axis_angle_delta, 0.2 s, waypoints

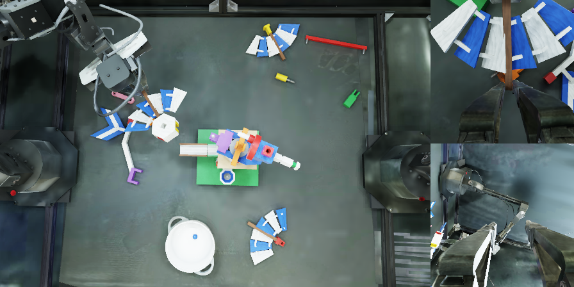R -201 -96 361, 1 99 -16, -25 16 95, 30. L 175 175 115, -42 -34 -84, -58 81 -3, 8. Camera 2 -4 694, 9 2 -100, 1 -100 -2

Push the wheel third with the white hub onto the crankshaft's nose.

right position: -0.2 0.1 -0.3; rotation: -0.39 -0.92 0.01 3.1; gripper: 3.1
left position: -1.2 0.7 0.6; rotation: -0.42 0.59 0.68 2.8; gripper: 0.0
